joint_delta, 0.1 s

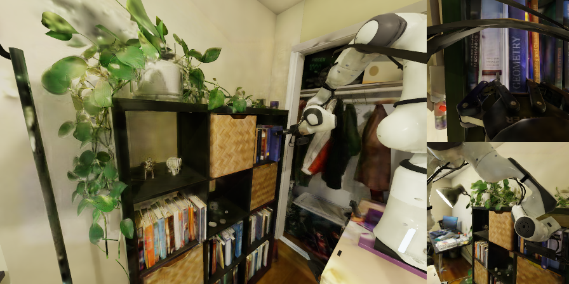R joints -39 11 4 -126 124 138 -144, 607 -323 -177, 95 0 -33, 1 100 2, 49. Camera 66 683 -46, 77 -61 -19, -61 -79 2

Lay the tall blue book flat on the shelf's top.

R501501500486503501479460
